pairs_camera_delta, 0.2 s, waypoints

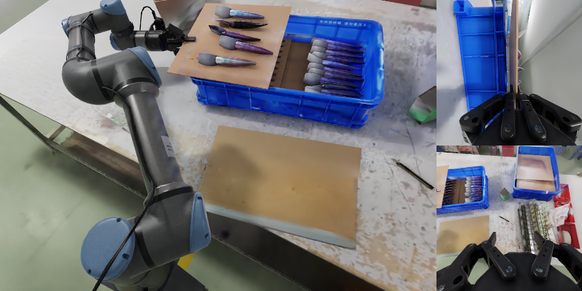R 521 -8 347, 29 10 95, 91 28 -31, 88. L -94 -386 1001, 97 7 -21, -14 -54 -83, 7. Camera 766, -10 -54 -83

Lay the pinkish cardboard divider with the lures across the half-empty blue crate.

L: position x=+0 y=+0 z=+1 rotation rx=+0.1 ry=-0.1 rz=+0.1 grip=-7
